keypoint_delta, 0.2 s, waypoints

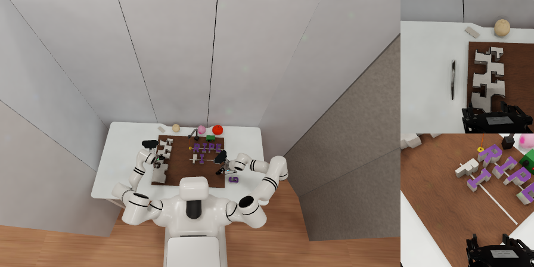R 151 1377 466, -22 96 19, 67 0 75, 57. L -271 1345 533, -1 94 35, 100 0 4, 61. Camera 1452, 1 88 48, 100 -1 0

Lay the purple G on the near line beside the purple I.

R539501491497499482486501502 L500500500505500500496500499
